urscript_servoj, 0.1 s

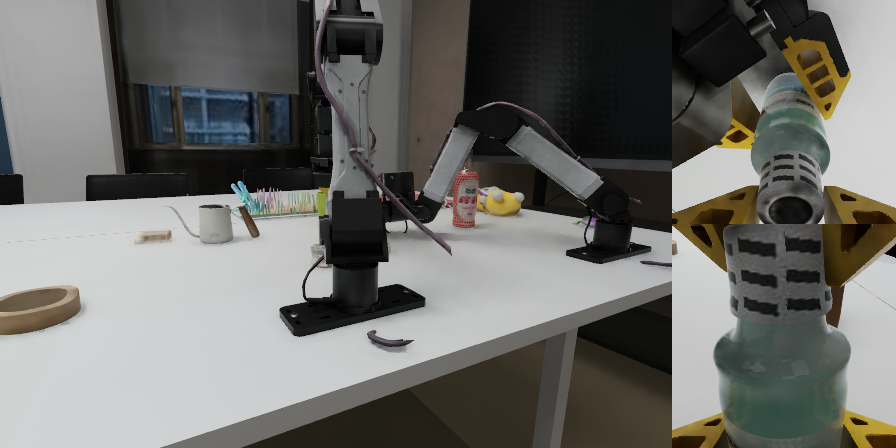R joints 41 143 77 61 -37 -14, 377 157 51, 20 98 -7, 96 -18 19, 39. L joints -20 105 89 -62 2 112, 367 169 124, 18 -11 -98, -72 66 -21, 26. Camera -404 538 219, 88 -43 -21, -44 -90 0
servoj([0.7190, 2.5038, 1.3428, 1.0720, -0.6464, -0.2524]) # right
rq_move(148) # right
servoj([-0.3556, 1.8363, 1.5600, -1.0837, 0.0427, 1.9569]) # left
rq_move(185) # left

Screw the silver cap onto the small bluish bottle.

servoj([0.7213, 2.5021, 1.3403, 1.0662, -0.6404, -0.2543]) # right
rq_move(176) # right
servoj([-0.3746, 1.8386, 1.5925, -1.1241, 0.0107, 1.9806]) # left
rq_move(213) # left
